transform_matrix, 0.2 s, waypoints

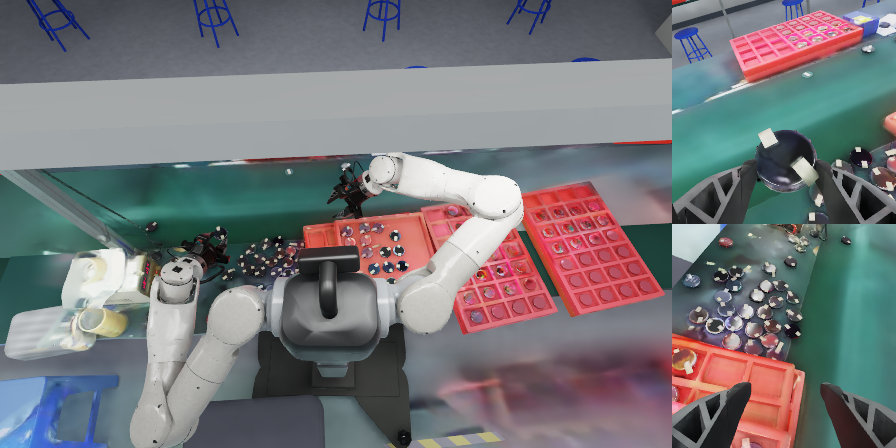R 376 -26 262, -5 66 -75, 94 29 19, 52. L 302 353 243, 80 -21 -57, -36 -92 -16, 38. Camera -195 0 1253, 46 -3 -89, -6 -100 0
right matrix: -0.343 0.938 -0.053 0.376 0.691 0.291 0.662 -0.026 0.636 0.190 -0.748 0.262; gripper: 0.052
left matrix: 0.486 -0.358 0.797 0.302 -0.331 -0.920 -0.211 0.353 0.809 -0.161 -0.566 0.243; gripper: 0.038

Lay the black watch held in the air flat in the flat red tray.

right matrix: -0.355 0.933 -0.051 0.378 0.688 0.298 0.661 0.047 0.633 0.200 -0.748 0.307
left matrix: 0.315 -0.618 0.721 0.324 -0.510 -0.751 -0.420 0.293 0.801 -0.235 -0.551 0.293; gripper: 0.000
